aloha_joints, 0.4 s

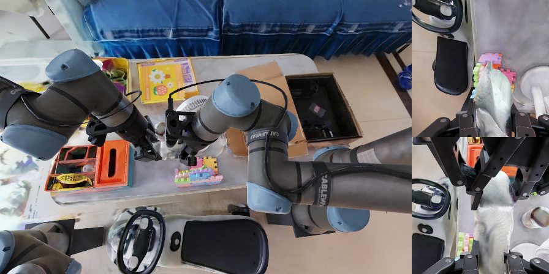R joints -13 -86 -114 -47 96 -12, 224 6 256, 0 41 -91, 100 -1 0, 28. L joints -121 -82 -112 -79 64 -122, 228 68 259, -24 -34 -91, 97 -2 -24, 40. Camera 33 -14 827, 37 -11 -92, -11 -99 7
[-2.110, -1.423, -1.949, -1.373, 1.120, -2.125, 0.45, -0.227, -1.503, -1.993, -0.829, 1.674, -0.205, 0.32]

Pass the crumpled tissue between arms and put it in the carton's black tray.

[-2.109, -1.423, -1.948, -1.374, 1.120, -2.124, 0.77, -0.226, -1.503, -1.993, -0.828, 1.673, -0.205, 0.00]
